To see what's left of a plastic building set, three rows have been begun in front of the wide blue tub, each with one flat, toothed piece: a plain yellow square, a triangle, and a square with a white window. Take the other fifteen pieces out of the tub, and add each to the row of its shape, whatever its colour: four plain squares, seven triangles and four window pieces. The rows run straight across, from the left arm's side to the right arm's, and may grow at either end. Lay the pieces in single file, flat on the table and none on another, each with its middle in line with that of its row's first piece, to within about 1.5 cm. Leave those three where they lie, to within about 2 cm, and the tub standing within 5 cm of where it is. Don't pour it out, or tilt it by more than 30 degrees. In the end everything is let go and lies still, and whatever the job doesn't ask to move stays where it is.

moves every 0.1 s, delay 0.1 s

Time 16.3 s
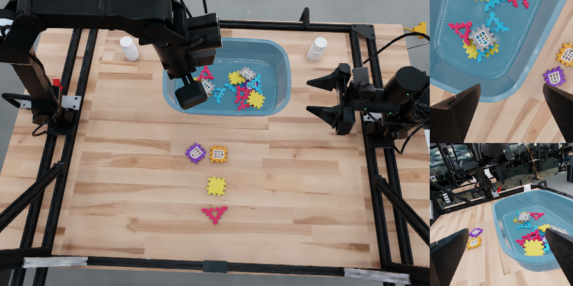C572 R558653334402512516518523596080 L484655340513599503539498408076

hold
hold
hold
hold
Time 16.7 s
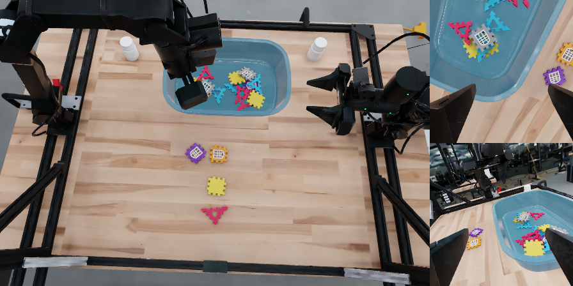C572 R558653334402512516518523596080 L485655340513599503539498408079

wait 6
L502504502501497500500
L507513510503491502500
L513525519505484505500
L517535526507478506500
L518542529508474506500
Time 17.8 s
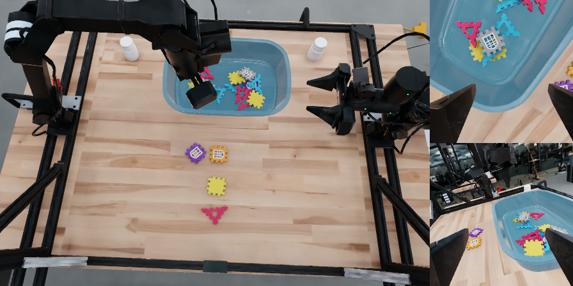C572 R558653334402512516518523596080 L489664346506599512555506417079

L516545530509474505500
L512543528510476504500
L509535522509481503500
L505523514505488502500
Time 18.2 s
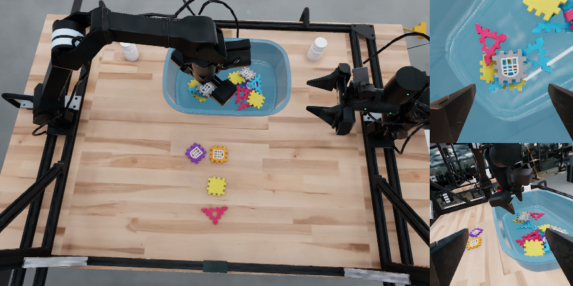C572 R558653334402512516518523596080 L494680357494597525578520441079

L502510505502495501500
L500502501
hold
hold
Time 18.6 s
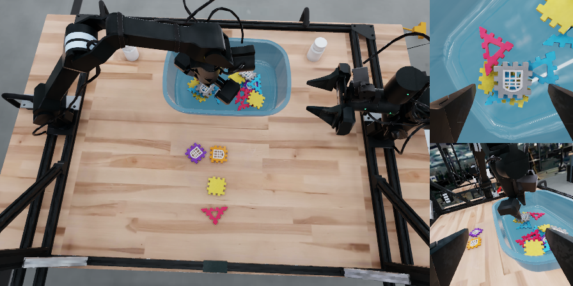C572 R558653334402512516518523596080 L495683358492596526580522445079

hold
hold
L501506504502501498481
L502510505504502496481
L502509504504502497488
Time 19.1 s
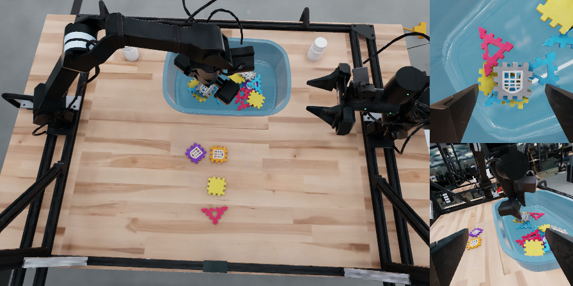C572 R558653334402512516518523596080 L495685359495596529580521445062

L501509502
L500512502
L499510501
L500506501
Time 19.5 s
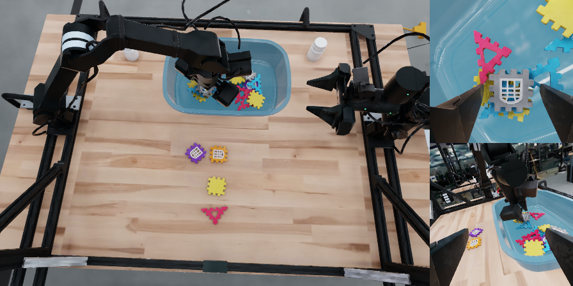C572 R558653334402512516518523596080 L495689360496595530580521444061

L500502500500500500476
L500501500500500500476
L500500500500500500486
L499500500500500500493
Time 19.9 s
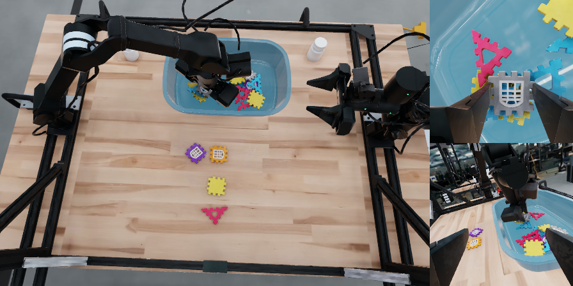C572 R558653334402512516518523596080 L495689360496595530580521444044

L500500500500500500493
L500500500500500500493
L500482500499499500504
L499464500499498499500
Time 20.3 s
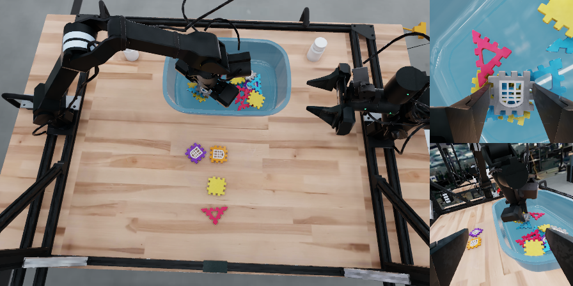C572 R558653334402512516518523596080 L496688360497595530580521444044

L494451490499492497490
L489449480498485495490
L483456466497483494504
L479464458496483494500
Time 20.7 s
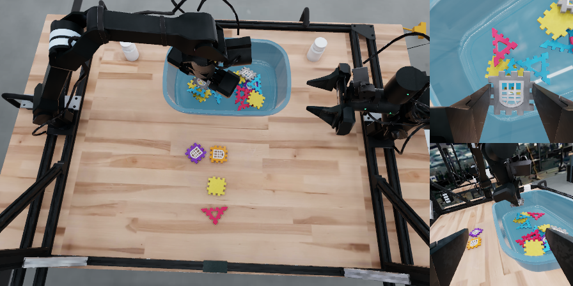C572 R558653334402512516518523596080 L491668353497596527590515458044

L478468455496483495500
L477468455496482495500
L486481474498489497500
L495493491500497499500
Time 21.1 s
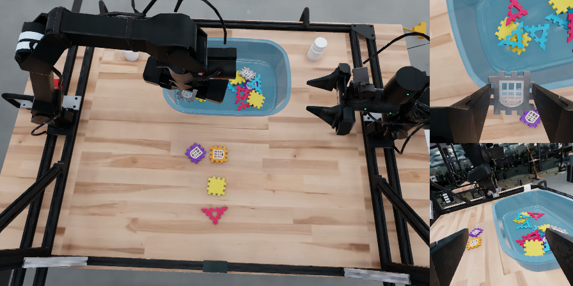C572 R558653334402512516518523596080 L483656337498597523597507479044

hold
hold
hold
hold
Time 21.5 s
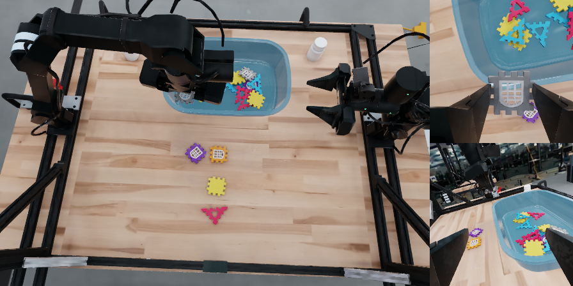C572 R558653334402512516518523596080 L483656337498597523597508477044

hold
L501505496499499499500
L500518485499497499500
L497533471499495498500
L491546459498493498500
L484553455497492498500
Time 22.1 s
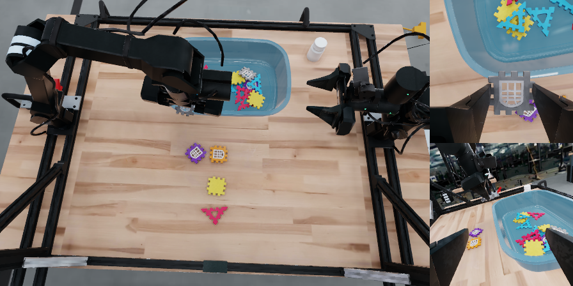C572 R558653334402512516518523596080 L482668327499597522598505483044

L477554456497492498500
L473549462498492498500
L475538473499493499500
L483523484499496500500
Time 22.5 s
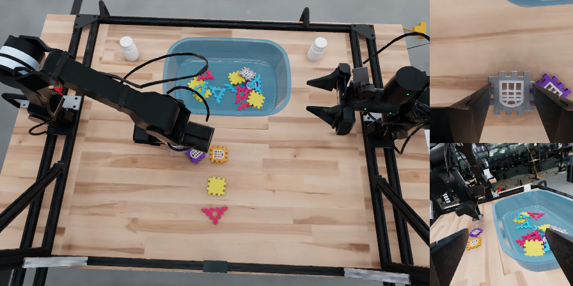C572 R558653334402512516518523596080 L473687312499598520600502494044

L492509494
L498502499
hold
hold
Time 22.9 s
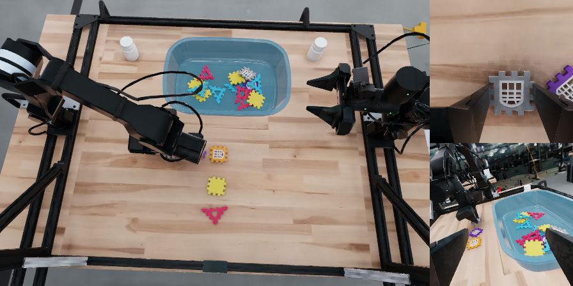C572 R558653334402512516518523596080 L471690310499598519600502495044

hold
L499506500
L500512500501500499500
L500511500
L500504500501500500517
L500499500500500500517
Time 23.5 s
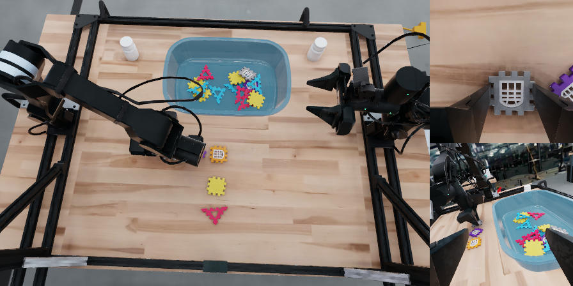C572 R558653334402512516518523596080 L471693310500598520600501494048

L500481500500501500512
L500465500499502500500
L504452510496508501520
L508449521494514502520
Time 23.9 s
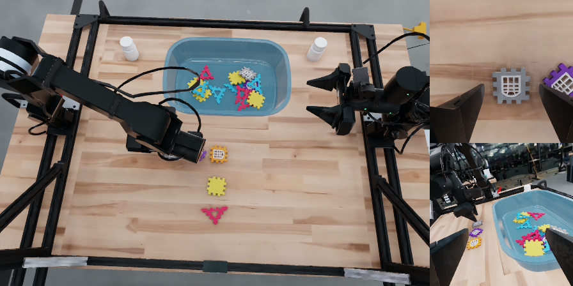C572 R558653334402512516518523596080 L471681311499598518600502491067

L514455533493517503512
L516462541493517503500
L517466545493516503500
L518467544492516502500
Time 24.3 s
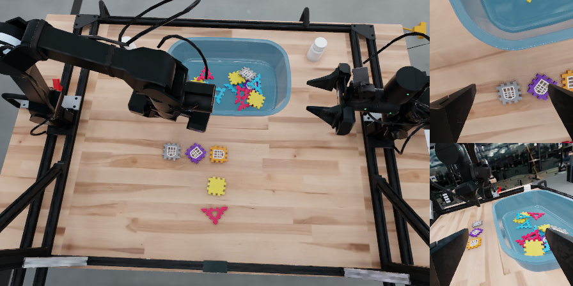C572 R558653334402512516518523596080 L477665327499600508595504468078

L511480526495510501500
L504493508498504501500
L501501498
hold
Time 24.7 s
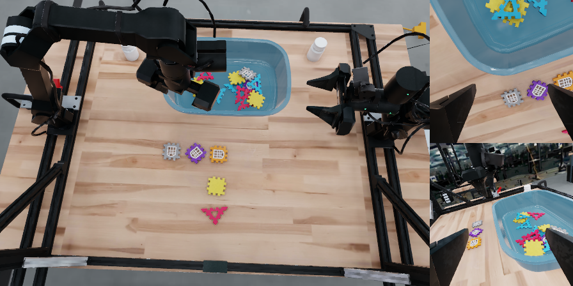C572 R558653334402512516518523596080 L480660333497600503591504459078

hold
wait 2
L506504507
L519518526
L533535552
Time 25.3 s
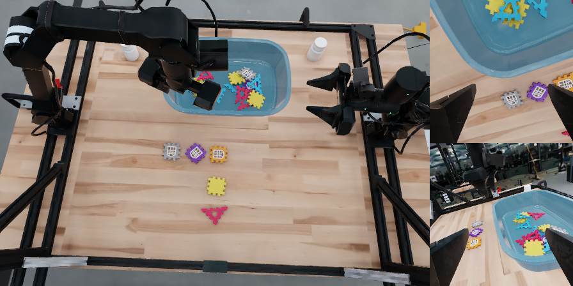C572 R558653334402512516518523596080 L483663337497600503591504459078

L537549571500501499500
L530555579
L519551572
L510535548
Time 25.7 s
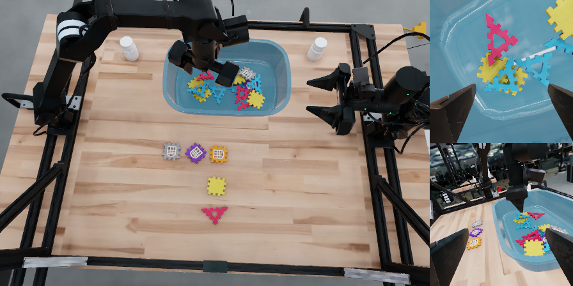C572 R558653334402512516518523596080 L495684366497600502591503459078

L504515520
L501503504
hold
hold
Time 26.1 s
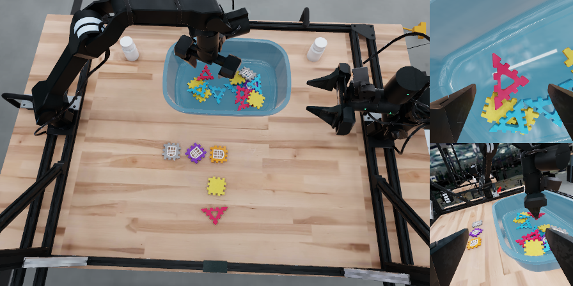C572 R558653334402512516518523596080 L495688371497600502591503458078

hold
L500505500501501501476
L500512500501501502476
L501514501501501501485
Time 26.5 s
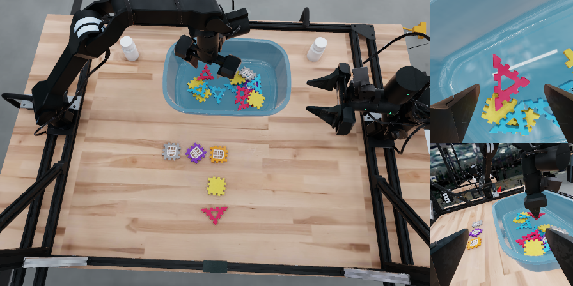C572 R558653334402512516518523596080 L496689371497600503591505458057

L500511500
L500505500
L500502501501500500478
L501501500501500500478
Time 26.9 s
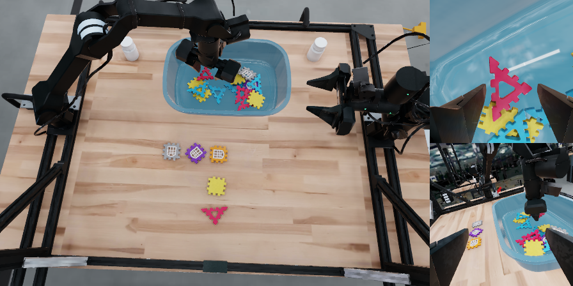C572 R558653334402512516518523596080 L496692371496600504590505457047

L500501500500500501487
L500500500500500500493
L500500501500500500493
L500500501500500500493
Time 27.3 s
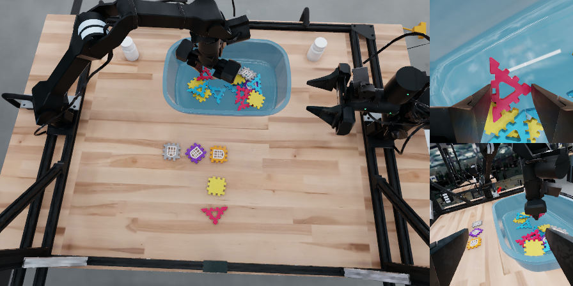C572 R558653334402512516518523596080 L496692371496600504590505457042

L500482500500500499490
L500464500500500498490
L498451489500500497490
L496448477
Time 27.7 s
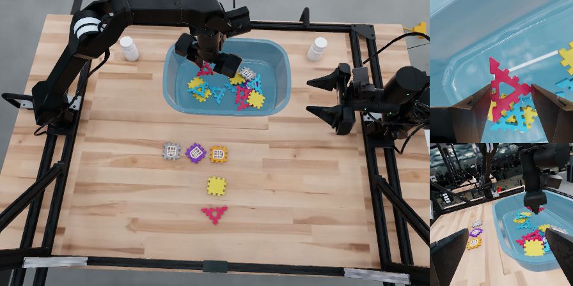C572 R558653334402512516518523596080 L495681371498600504590504457042

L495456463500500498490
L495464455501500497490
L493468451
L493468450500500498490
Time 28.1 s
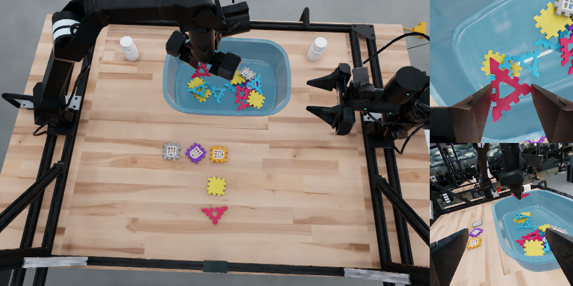C572 R558653334402512516518523596080 L494665353502600505590501457042

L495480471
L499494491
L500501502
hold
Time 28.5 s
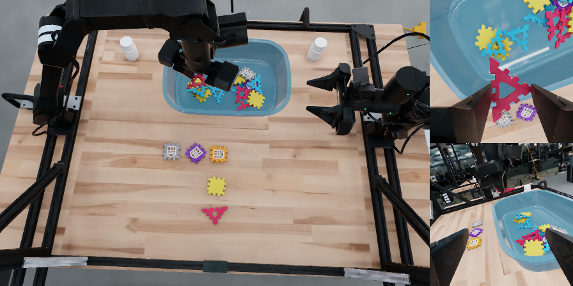C572 R558653334402512516518523596080 L492660346502600505591500458042

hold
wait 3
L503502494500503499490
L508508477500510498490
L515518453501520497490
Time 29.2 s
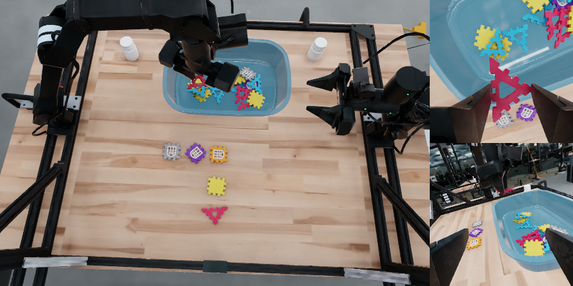C572 R558653334402512516518523596080 L493661343504600505588499453042

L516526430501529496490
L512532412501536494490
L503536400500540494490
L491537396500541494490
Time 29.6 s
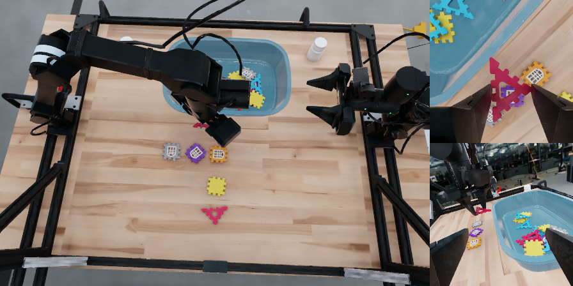C572 R558653334402512516518523596080 L498673310513599502557495418042

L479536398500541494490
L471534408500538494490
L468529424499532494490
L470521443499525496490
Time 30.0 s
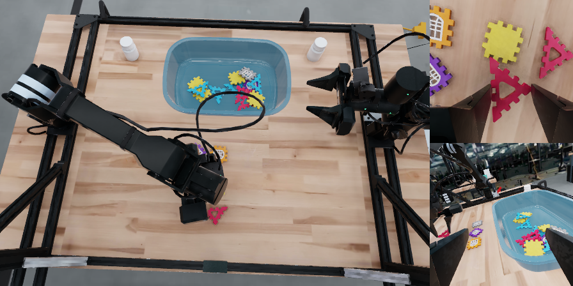C572 R558653334402512516518523596080 L487687273520598492506491401042

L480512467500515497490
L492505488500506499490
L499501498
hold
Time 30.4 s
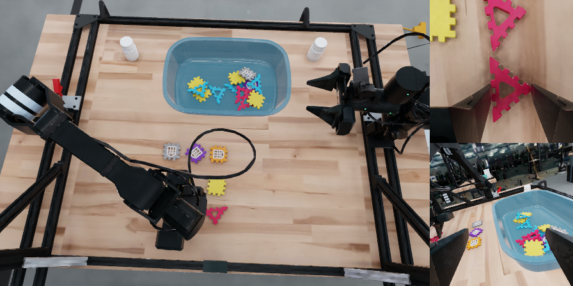C572 R558653334402512516518523596080 L483690265521597489493491401042

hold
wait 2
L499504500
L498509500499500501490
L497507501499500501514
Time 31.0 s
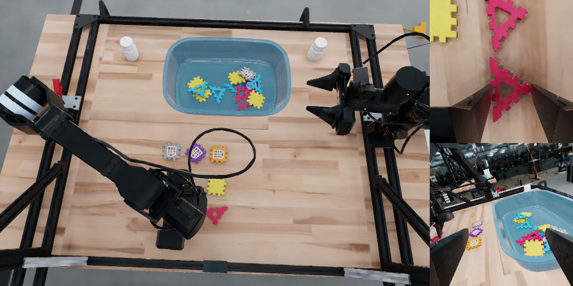C572 R558653334402512516518523596080 L482691264521597489493490401042

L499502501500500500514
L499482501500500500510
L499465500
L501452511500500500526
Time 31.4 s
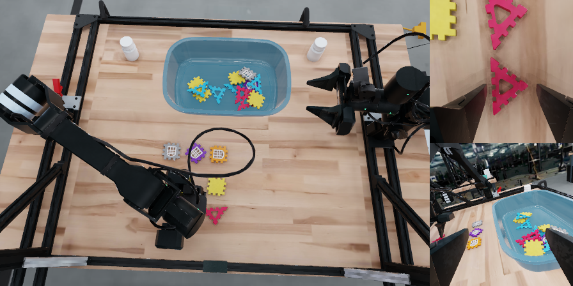C572 R558653334402512516518523596080 L482685265520597488493490401053

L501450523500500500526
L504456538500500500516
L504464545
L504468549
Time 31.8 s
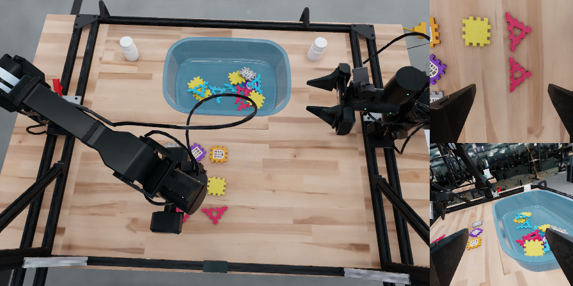C572 R558653334402512516518523596080 L483667278520597488493490401079

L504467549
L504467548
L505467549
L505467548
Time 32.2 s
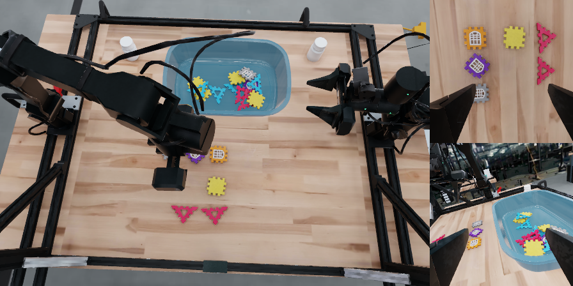C572 R558653334402512516518523596080 L485654298520597488493489401079

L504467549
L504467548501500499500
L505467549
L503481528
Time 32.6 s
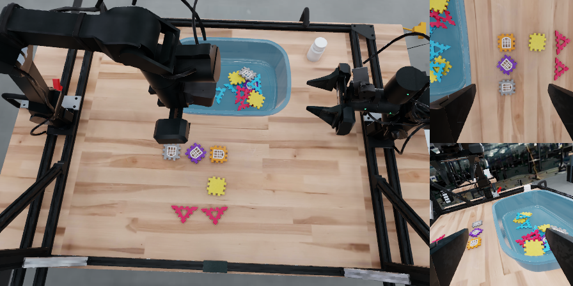C572 R558653334402512516518523596080 L487640317521597489494490401079

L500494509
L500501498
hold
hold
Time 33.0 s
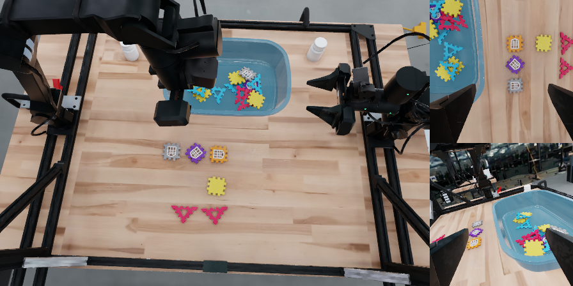C572 R558653334402512516518523596080 L487639319521597489493490401079

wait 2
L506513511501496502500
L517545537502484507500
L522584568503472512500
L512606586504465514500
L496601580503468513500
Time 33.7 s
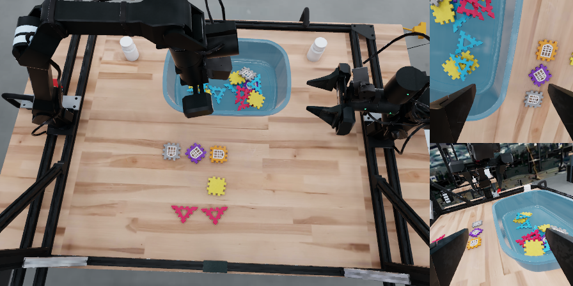C572 R558653334402512516518523596080 L493667342509600497526495404079

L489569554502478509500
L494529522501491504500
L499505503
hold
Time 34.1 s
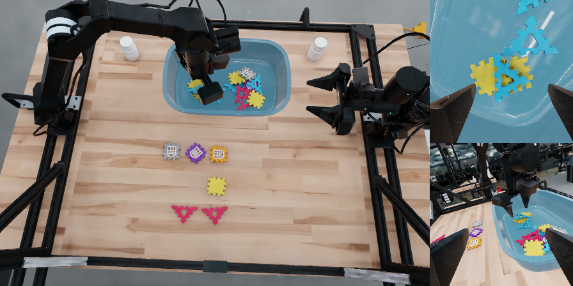C572 R558653334402512516518523596080 L490684356501600500545500411079

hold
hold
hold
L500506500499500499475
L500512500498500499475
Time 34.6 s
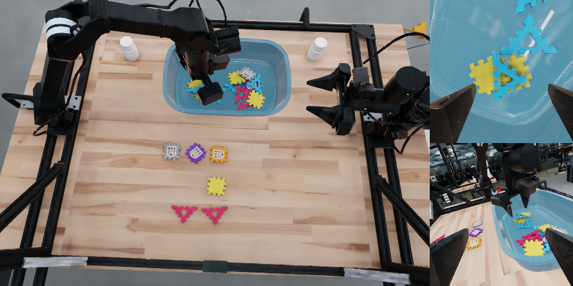C572 R558653334402512516518523596080 L490685356502600500545500411070

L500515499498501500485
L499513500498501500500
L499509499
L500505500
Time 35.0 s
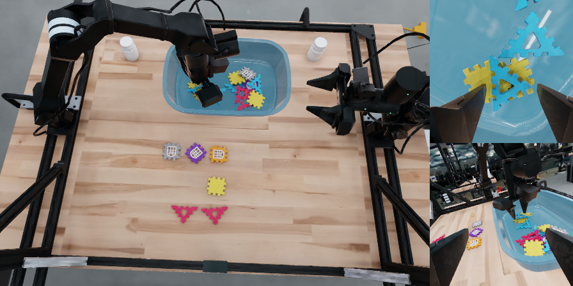C572 R558653334402512516518523596080 L490690356502600498544497410055

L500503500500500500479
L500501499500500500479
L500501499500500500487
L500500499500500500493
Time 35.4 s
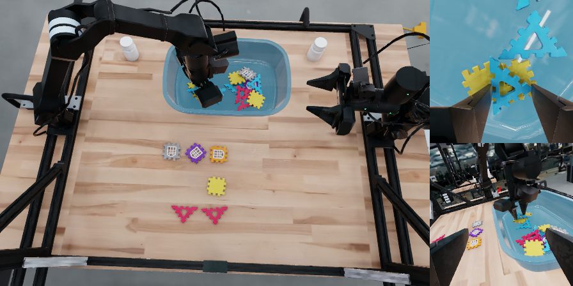C572 R558653334402512516518523596080 L490690356503600498544497410041

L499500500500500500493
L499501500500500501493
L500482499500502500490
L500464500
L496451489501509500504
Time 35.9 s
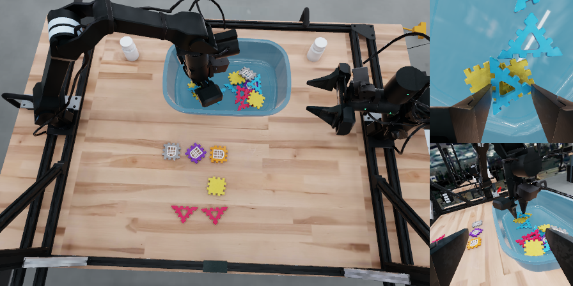C572 R558653334402512516518523596080 L491684356503600498542497409041

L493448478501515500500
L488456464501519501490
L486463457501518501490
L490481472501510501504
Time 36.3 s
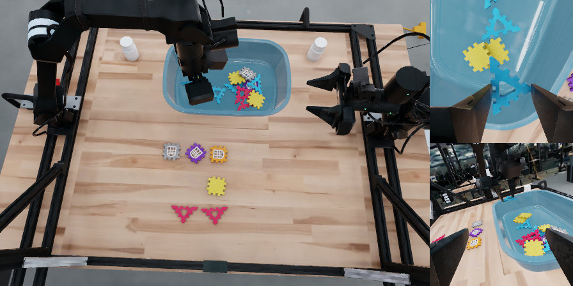C572 R558653334402512516518523596080 L486666343501600498521498402041

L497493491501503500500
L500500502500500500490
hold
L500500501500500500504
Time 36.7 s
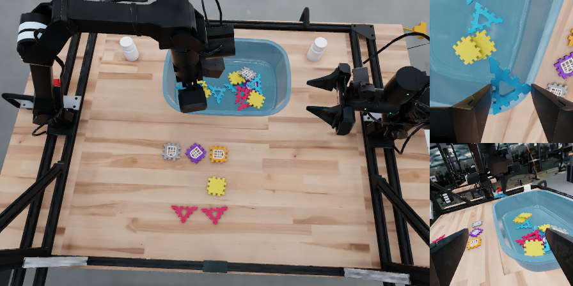C572 R558653334402512516518523596080 L486664341501600499518498402041

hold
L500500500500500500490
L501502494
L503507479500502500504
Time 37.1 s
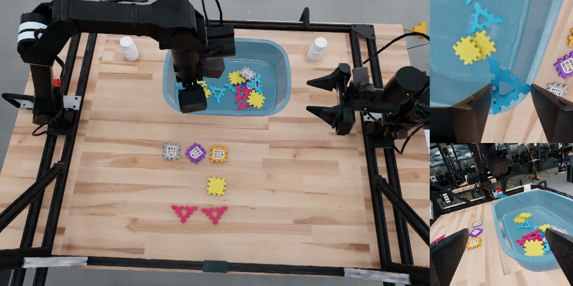C572 R558653334402512516518523596080 L486664341501600499518498402041

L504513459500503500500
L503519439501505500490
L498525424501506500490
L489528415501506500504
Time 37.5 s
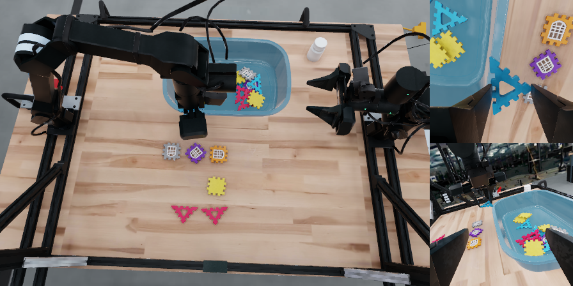C572 R558653334402512516518523596080 L486671318501600499511499401041

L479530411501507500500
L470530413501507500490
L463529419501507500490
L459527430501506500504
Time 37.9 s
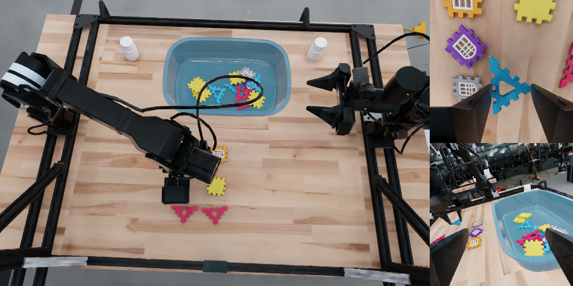C572 R558653334402512516518523596080 L475683283501600501501501400041

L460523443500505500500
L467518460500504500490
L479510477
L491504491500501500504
